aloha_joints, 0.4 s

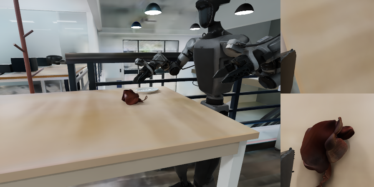R joints -36 -27 5 -15 81 59 -51, 366 -105 110, 77 18 -61, 8 -98 -19, 80. L joints 20 39 75 -51 -16 74 -81, 163 273 175, 77 -32 -56, -38 -92 1, 80. Camera 537 703 252, -22 -94 -25, -97 23 0
[0.340, 0.681, 1.305, -0.897, -0.282, 1.286, -1.422, 1.00, -0.629, -0.467, 0.090, -0.260, 1.412, 1.029, -0.883, 1.00]

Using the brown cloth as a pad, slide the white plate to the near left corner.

[0.340, 0.681, 1.305, -0.897, -0.282, 1.286, -1.422, 1.00, -0.774, -0.423, 0.257, -0.192, 1.539, 1.007, -1.178, 1.00]
